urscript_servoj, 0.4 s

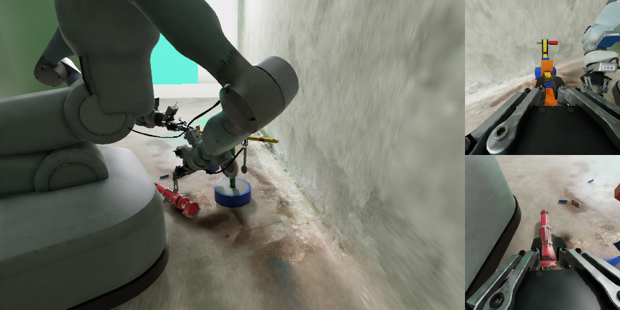R joints -31 52 -63 95 14 -5 -27, 160 91 132, -20 74 -64, 96 27 1, 19. L joints 100 -51 -36 -93 -30 -27 56, 288 197 277, 52 -83 -17, -85 -53 0, 12. Camera -104 -749 558, 49 79 -36, 85 -52 0
servoj([-0.5429, 0.9091, -1.1075, 1.6528, 0.2462, -0.0811, -0.4640]) # right
rq_move(207) # right
servoj([1.7434, -0.8951, -0.6284, -1.6213, -0.5293, -0.4668, 0.9827]) # left
rq_move(225) # left

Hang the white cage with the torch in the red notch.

servoj([-0.5523, 0.9316, -1.1123, 1.6255, 0.2411, -0.0792, -0.4571]) # right
rq_move(255) # right
rq_move(255) # left
